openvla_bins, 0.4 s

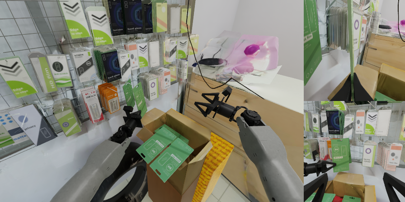R 237 -7 661, -80 -42 43, 59 -45 67, 89. L -72 65 799, 35 -56 75, 92 4 -40, 3. Base. Camera 1737, -2 -84 -54

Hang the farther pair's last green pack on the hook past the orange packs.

128 128 128 128 128 128 251 124 117 125 131 129 128 0 128 128 128
